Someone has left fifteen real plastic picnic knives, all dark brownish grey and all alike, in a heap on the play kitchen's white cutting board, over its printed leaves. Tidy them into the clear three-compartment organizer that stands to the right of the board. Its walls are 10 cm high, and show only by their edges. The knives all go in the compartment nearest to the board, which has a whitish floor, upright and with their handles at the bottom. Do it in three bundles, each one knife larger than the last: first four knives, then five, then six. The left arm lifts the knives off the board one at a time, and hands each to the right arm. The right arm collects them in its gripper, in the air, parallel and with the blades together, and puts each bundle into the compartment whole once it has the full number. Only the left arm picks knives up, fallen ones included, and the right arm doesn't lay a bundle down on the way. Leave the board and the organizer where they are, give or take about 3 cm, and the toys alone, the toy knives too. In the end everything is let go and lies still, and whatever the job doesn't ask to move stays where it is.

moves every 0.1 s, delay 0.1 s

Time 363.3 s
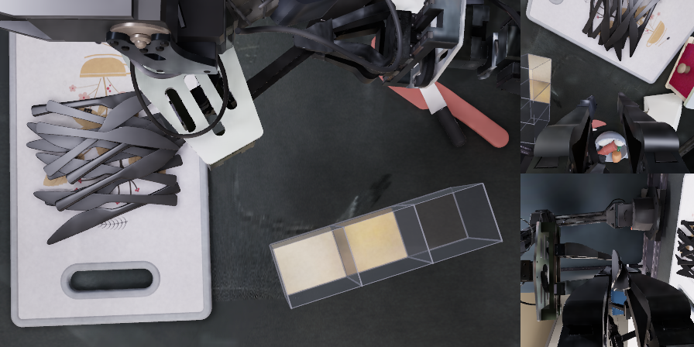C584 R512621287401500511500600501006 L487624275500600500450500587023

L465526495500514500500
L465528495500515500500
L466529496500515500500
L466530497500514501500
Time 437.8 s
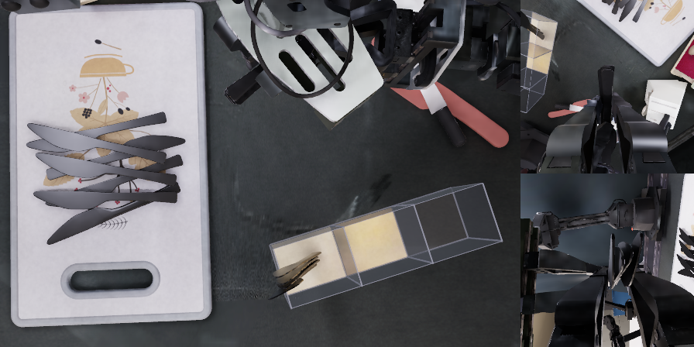C584 R511621287401500511500600500014 L506620280500600500436500577010

R500501500500500500487 L501502501
R500501500500500500487 L501502501
L501503500499501501511
L501502500500501500511
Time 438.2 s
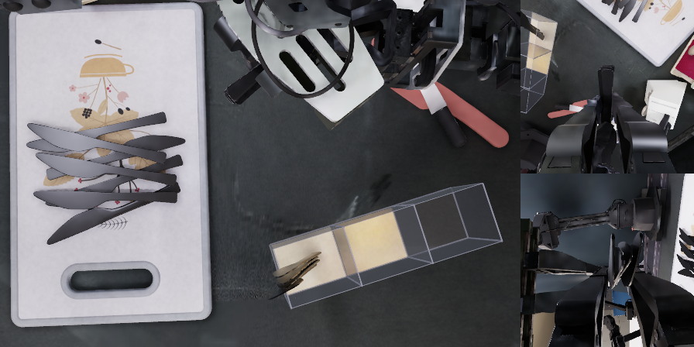C584 R511621287401500512500600500014 L506620280500600500436500577011

L501501500500501500508
hold
hold
hold
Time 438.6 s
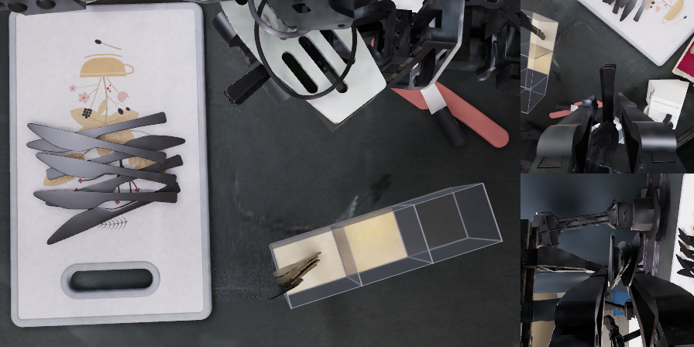C584 R511621287401500512500600500014 L506620280500600500437500578020

hold
L497495499
L496489498
L484487495
L473486490
L463488487500492499500
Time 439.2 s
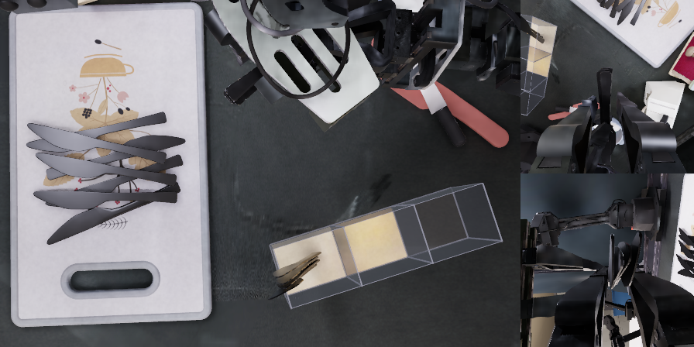C584 R511621287401500512500600500014 L504618279499600500437499578020

L458493485500485499500
L467498489500487500500
L468505490500486500500
L465512489500483501500
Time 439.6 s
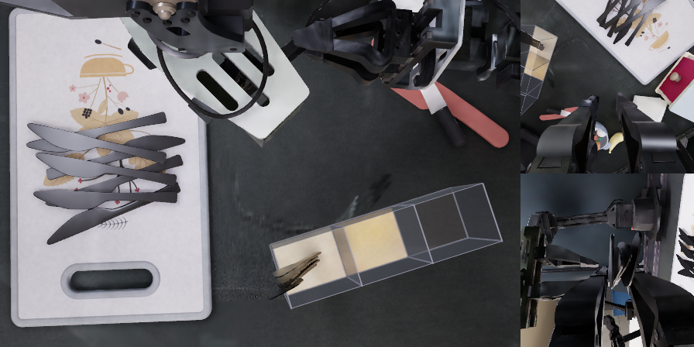C584 R511621287401500512500600500014 L492616275500600500427500568020

L471511491500487500500
L474519492500486500500
L475528493500483501500
L480525494500486501500
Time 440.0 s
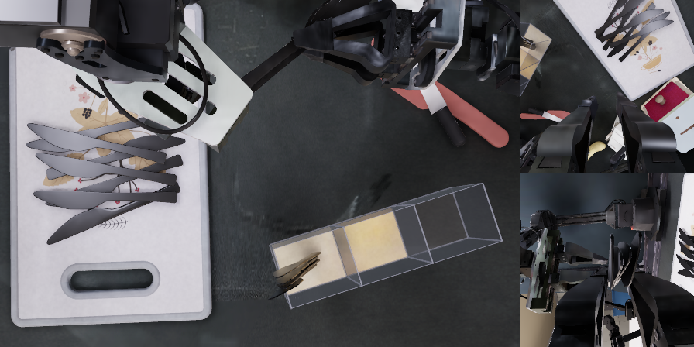C584 R511621287401500512500600500014 L483621272501600500415501553020

L484529496500486501500
L485536496500484501500
L487531497500487501500
L487533497500486501500
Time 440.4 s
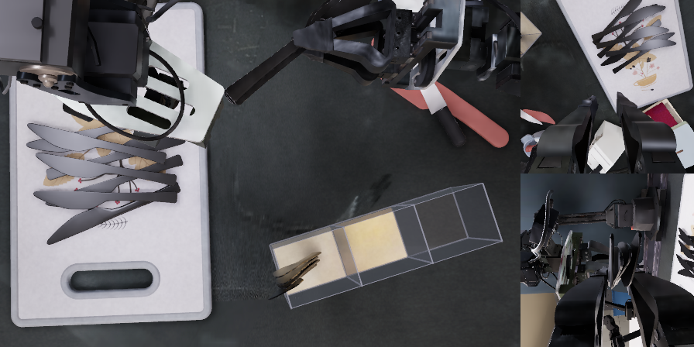C584 R511621287401500512500600500014 L479630271501600500407501535020

L486537497500483501500
L488532497500486501500
L487533496500486502500
L486537497500483501500
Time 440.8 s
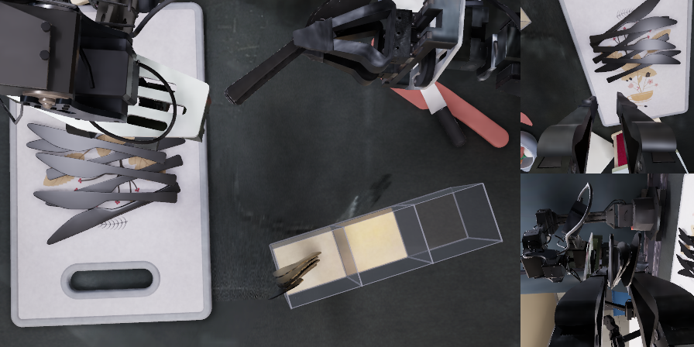C584 R511621287401500512500600500014 L476641271501600500402501518020

L487532497500487502500
L488531497500485502500
L488534497500482502500
L488534498500479502500
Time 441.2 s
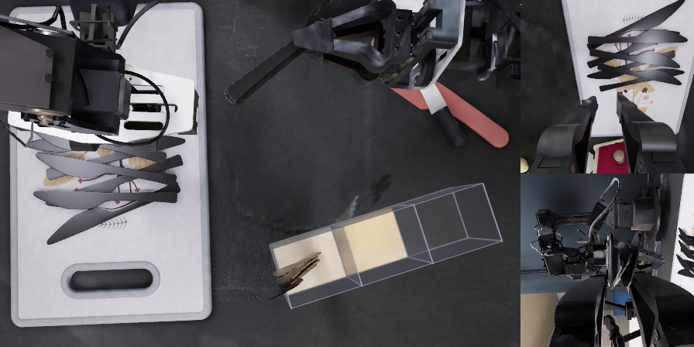C584 R511621287401500512500600500014 L474650270502600500400502498020

L489532498499478503500
L489528498499478503500
L490524499500478503500
L490522500500478503500
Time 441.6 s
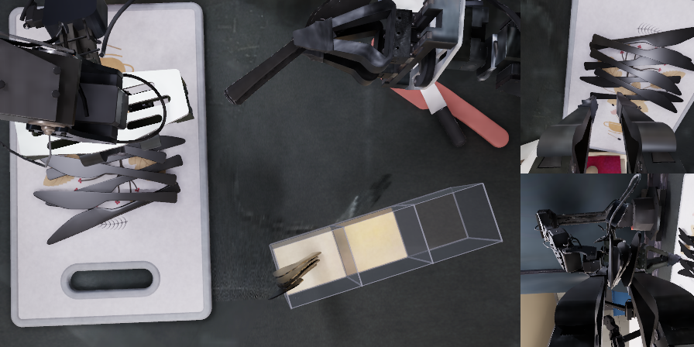C584 R511621287401500512500600500014 L472658269503600499405503470020

L490521499500478504500
L490520499500478504500
L490519499500478504500
L490518499500478503500
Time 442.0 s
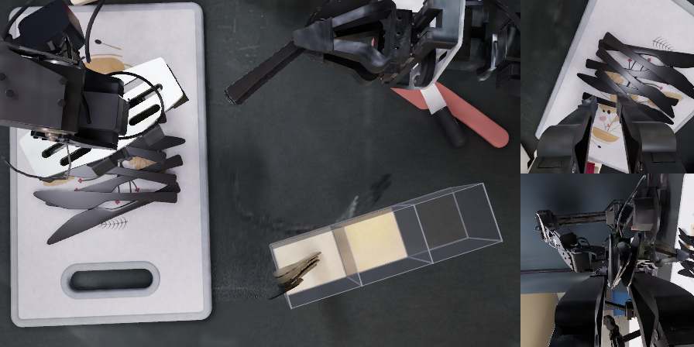C584 R511621287401500512500600500014 L472662269504600499417502445020

L491518500500478503500
L490517500500478504500
L490516500500478504500
L490515500500478504500
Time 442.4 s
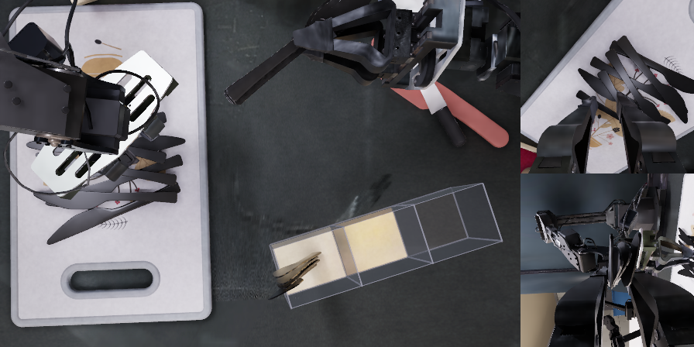C584 R511621287401500512500600500014 L472665269504600499436502423020

L490515499500479504500
L490514500500478503500
L489514500500478504500
L489512499500478504500
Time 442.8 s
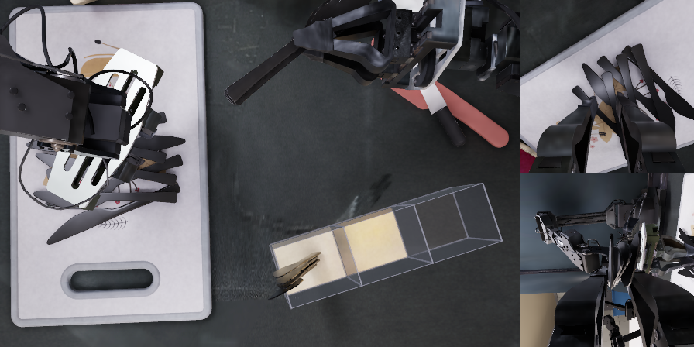C584 R511621287401500512500600500014 L472667269504600499459501409020

L489512499500478504500
L489511500500486504500
L490510500500495504500
L490508500500499503500
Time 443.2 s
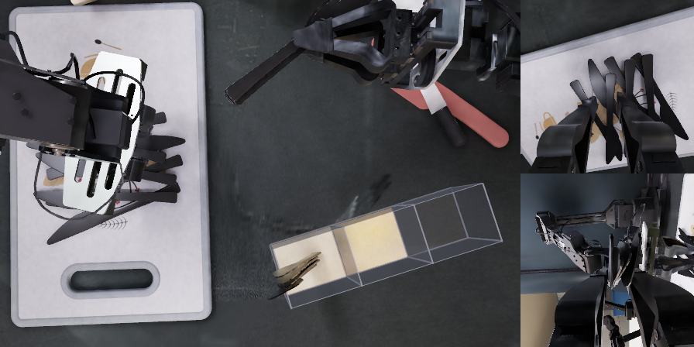C584 R511621287401500512500600500014 L472668269504600499480500402020

L490508500500499503500
L490508500500499504500
L490507500500499504500
L491507500500499503500
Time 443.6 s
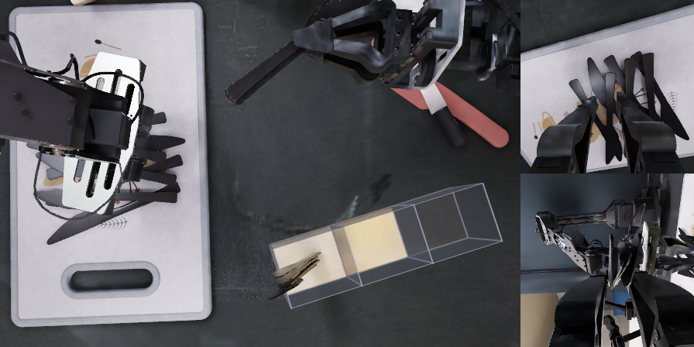C584 R511621287401500512500600500014 L471669269503600499480500402020

L494504500
L497502500
hold
hold
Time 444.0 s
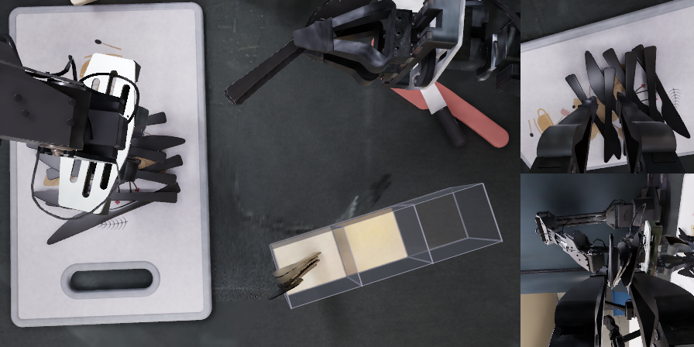C584 R511621287401500512500600500014 L469670269502600499481500402020

L500506499
L500511500
L500508500
L500503500
L501501499501500500486
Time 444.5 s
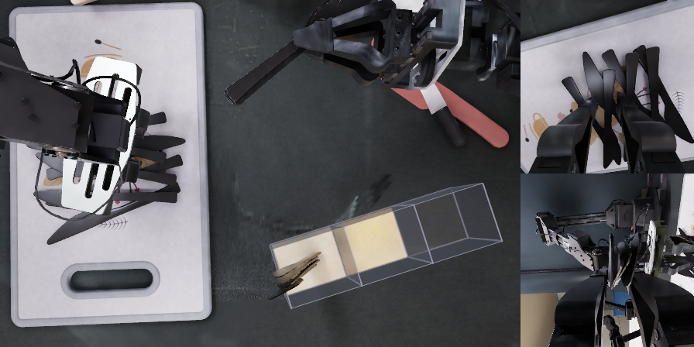C584 R511621287401500512500600500014 L469673269501600499481500402020

L500501500501500500486
L501501501500500500493
L500501502
L500501502
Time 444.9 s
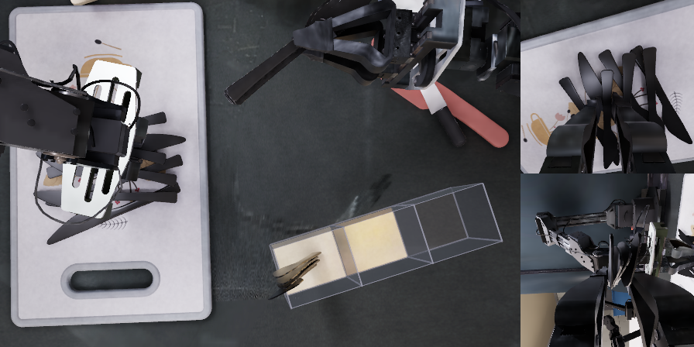C584 R511621287401500512500600500014 L469673268501600500481500402010

L500501502
L500494502
L500487502
L501480503500508500500
L504475502500516499500
L507473503500520497500
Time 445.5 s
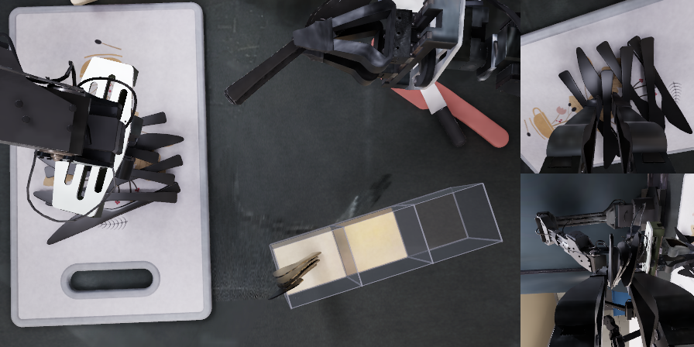C584 R511621287401500512500600500014 L467671269498600500474499403010

L509472504500521497500
L509473505499522497500
L508473507499522497500
L508473508500521497500
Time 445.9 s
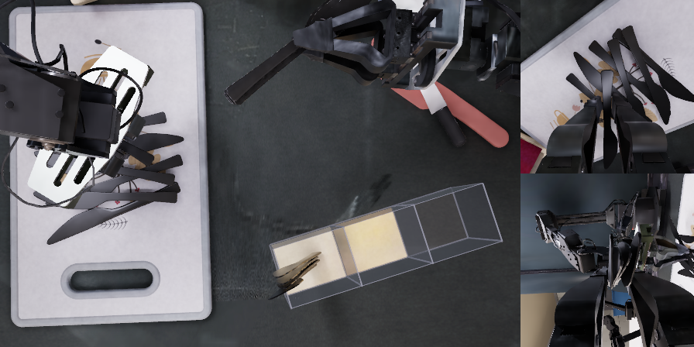C584 R511621287401500512500600500014 L468664270498600500448499414010

L509473508500521497500
L509473508500521497500
L509473509500521497500
L509473509500521497500
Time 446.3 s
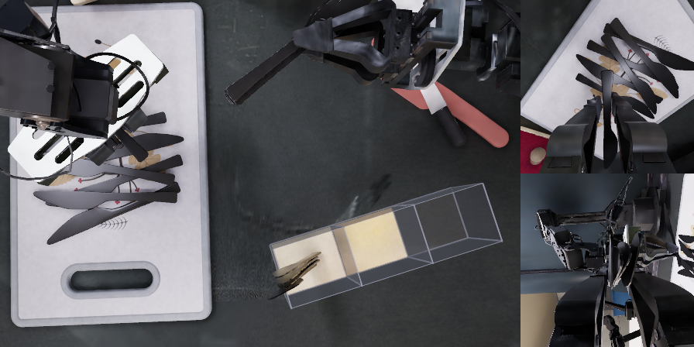C584 R511621287401500512500600500014 L469658272498600500427498432010

L510473510500522497500
L510473510500522497500
L510473511500521497500
L510472509500521497500
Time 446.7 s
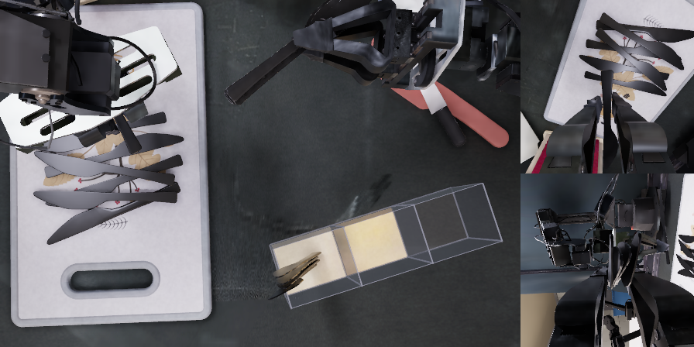C584 R511621287401500512500600500014 L470652275497600500411498455010

L511472509500522496500
L512472508500522496500
L512472508500521496504
L513472507500521497500
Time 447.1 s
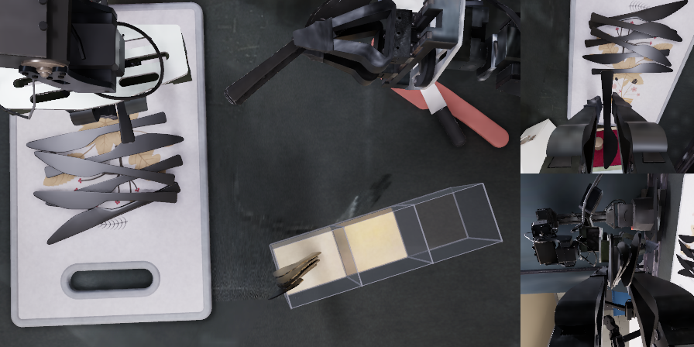C584 R511621287401500512500600500014 L472645277497600499402497482010

L513473507500522497500
L514474506500521497500
L515475505500521497500
L515475504500521497500
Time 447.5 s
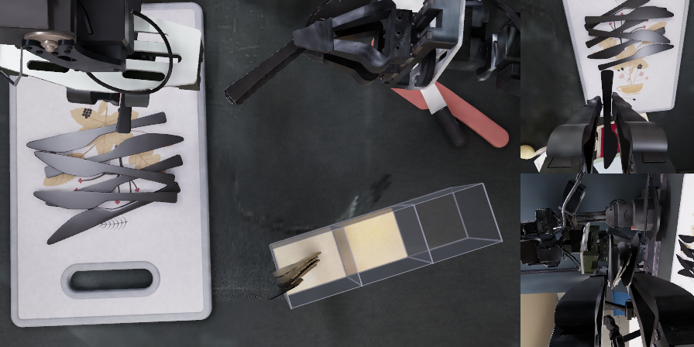C584 R511621287401500512500600500014 L474638278498600499401498510010

L515475503500522497500
L516475502500522497500
L516476502500521497500
L516476502500521497500
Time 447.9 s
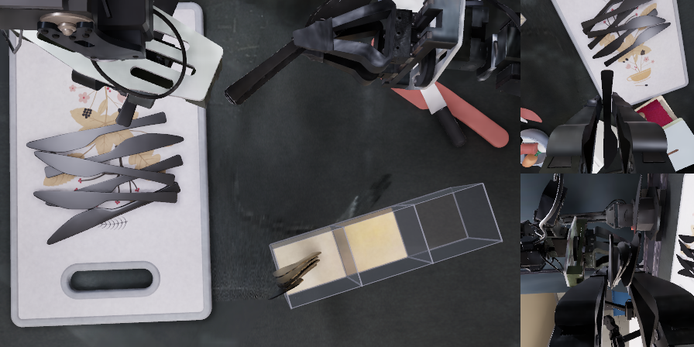C584 R511621287401500512500600500014 L478632279498600499407498538010

L516476501500522497500
L517475500500522497500
L516475500500522497500
L516475499500522497500
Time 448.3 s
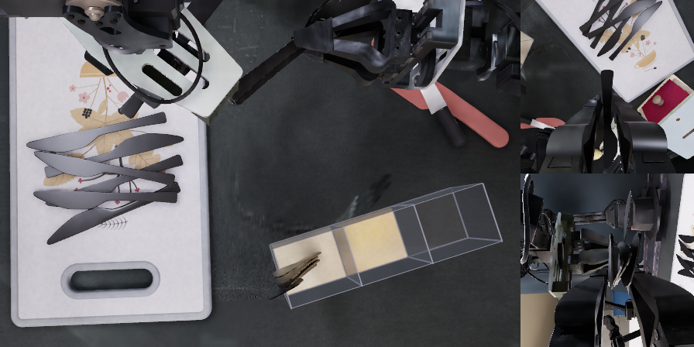C584 R511621287401500512500600500014 L482627279497600499421498562010

L516475499500522497500
L512480498500514496500
L507486498500506496500
L505489498501502496500
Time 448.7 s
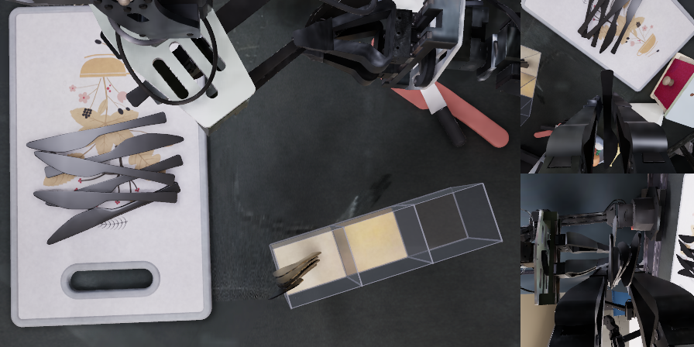C584 R511621287401500512500600500014 L485622279497600499436498577010

L505490498501502497500
L505490498501501497500
L505491498500501496500
L503493499500501497500
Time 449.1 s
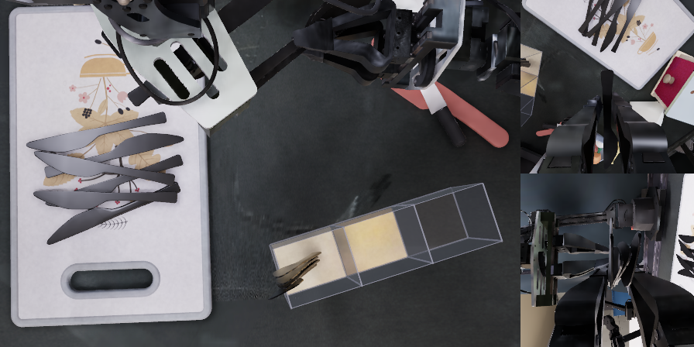C584 R511621287401500512500600500014 L486621279497600500436498577010

L502494499
L501494499
L500496500
L499497500
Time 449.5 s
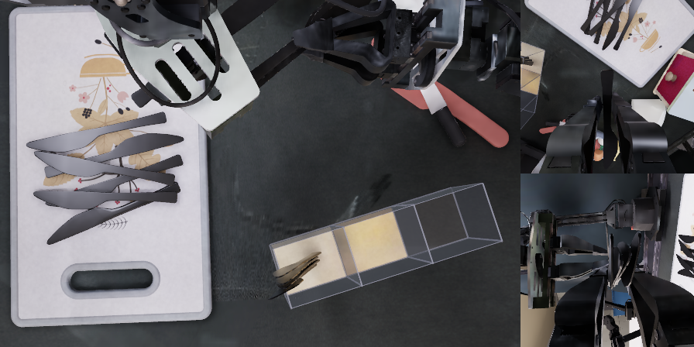C584 R511621287401500512500600500014 L487620278499600500437499578010

L499498500
hold
hold
hold
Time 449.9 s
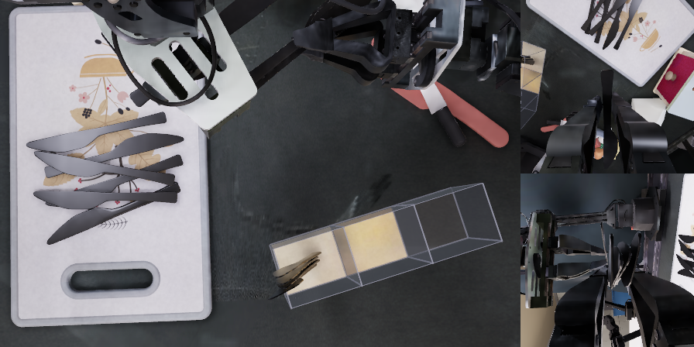C584 R511621287401500512500600500014 L486620278500600500437500578010

hold
R500499500500500500528 L508501500
R500500500500500500528 L517501500
R500501500500500500522 L529503500
R500500500500500500505 L537504500
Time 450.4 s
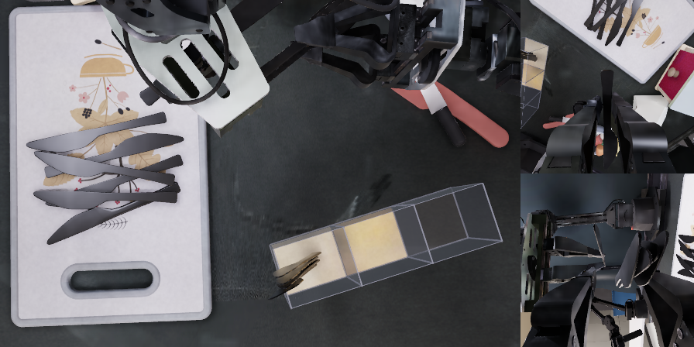C584 R511621287401500512500600500038 L490619278501600500437501578010

L537505500
L534504499
L525503499
L518504500
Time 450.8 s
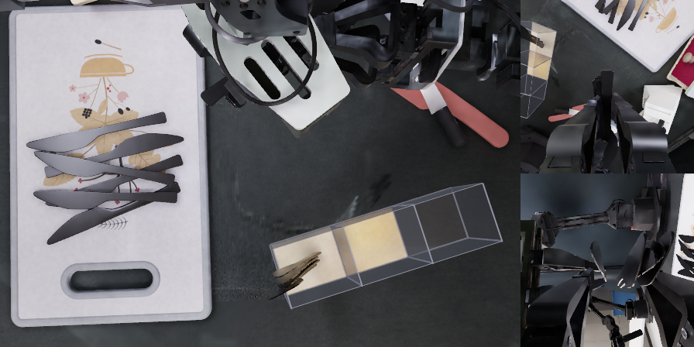C584 R511621287401500512500600500041 L502619279500600500437500578010

R500500500500500500460 L510503500
R500500500500500500460 L505503500
R500500500500500500473 L502503500
R500501500500500499483 L502502500
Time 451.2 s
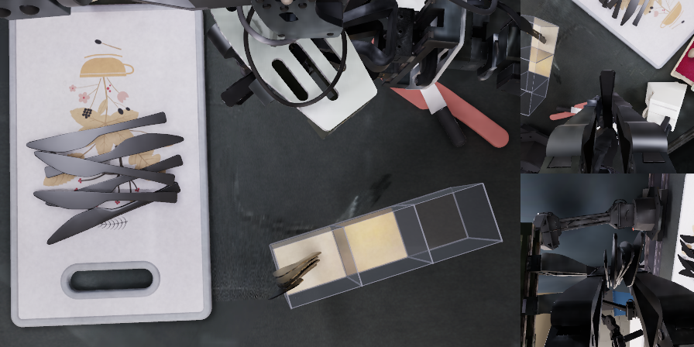C584 R511621287401499512499600500018 L505619279500600500437500578010

R500501500500500499483 L502502499
R500501500500500499483 L502502500
L502502500500500500514
L502501501500500500511
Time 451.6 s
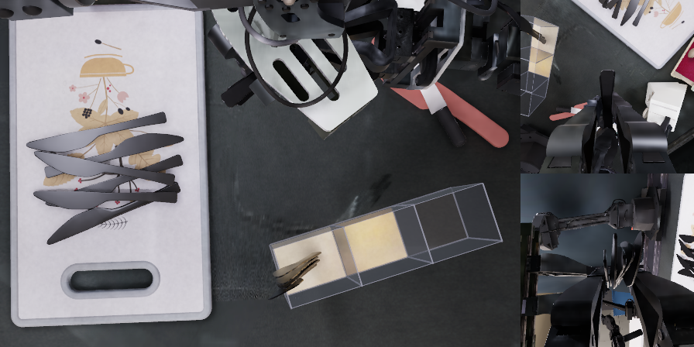C584 R511621287401500511500600500018 L505619278499600500437500578012

L501501500500500500506
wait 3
L497496499
L495489498
L483487494
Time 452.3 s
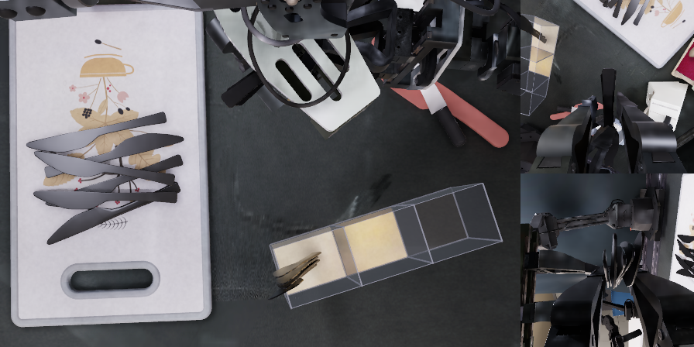C584 R511622287401501512501600500018 L505619278499600500437500578020

L472486490
L470488494500508499500
L474491500500516499500
R504495494507498497490 L476497506500521500500
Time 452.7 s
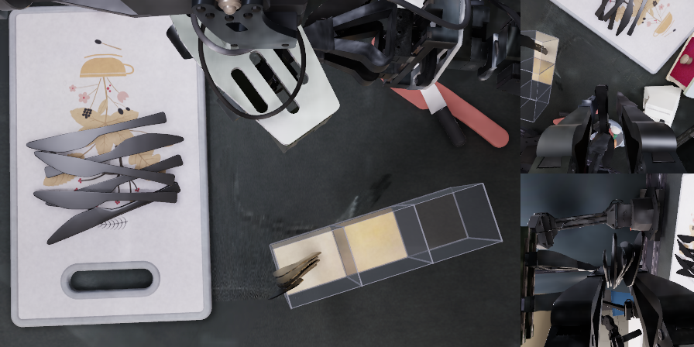C584 R511622287401501512501600500018 L498616276499600500442500582020

R507488487514495494490 L477499508500522500500
R510485482518493491490 L477501507500522500500
R511485479519492491490 L477503508501521500500
R510484479519491491490 L477505507501520500500
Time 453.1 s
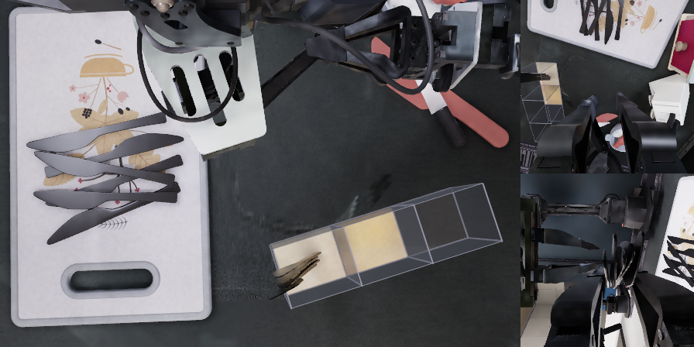C584 R514618284401507508508598518018 L491616277499600500469500595020

R509484479519491492490 L478507506500521500500
R508485479519491492490 L479511503500521500500
R507486478518490492490 L480512501500521500500
R507487478518489492490 L481514498500522500500
